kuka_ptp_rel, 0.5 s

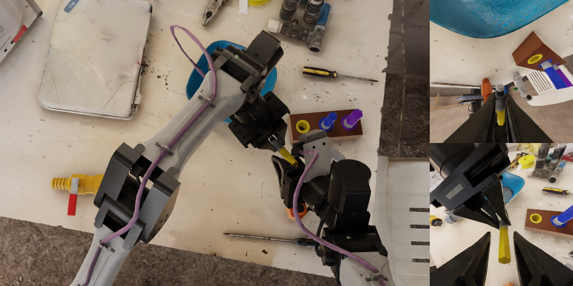R joints 12 85 32 14 -24 0, 349 -86 108, 61 55 -57, 50 -83 -25, 36. L joints -26 139 121 -73 37 -70, 378 -66 94, -27 -54 -80, 72 -66 20, 15. Camera 142 12 990, 23 4 -97, 17 -99 0

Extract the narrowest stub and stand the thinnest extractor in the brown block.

R: PTP_REL {A1 -0.17, A2 0.13, A3 0.17, A4 -0.18, A5 0.33, A6 -0.08}
R: GRIP(0.0)
L: PTP_REL {A1 0.02, A2 0.00, A3 -0.05, A4 -0.20, A5 -0.07, A6 -0.23}
L: GRIP(35.1)
